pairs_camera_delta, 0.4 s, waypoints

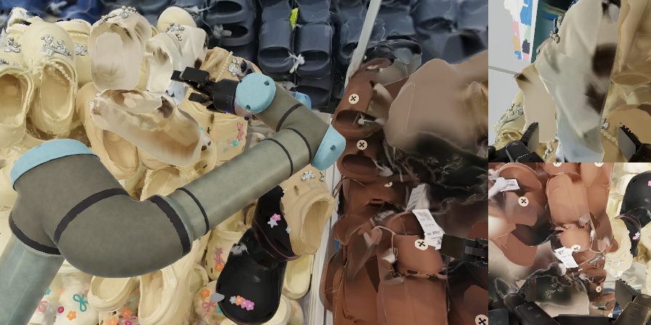R 343 128 623, 7 8 99, -98 -20 9, 88. L -150 -184 1038, -86 -25 45, 33 41 85, 87. Camera 1952, 0 -52 -85

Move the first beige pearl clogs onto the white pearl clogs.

L: position x=+119 y=+81 z=-28 rotation rx=-4.3 ry=+12.5 rz=-8.2 grip=-1
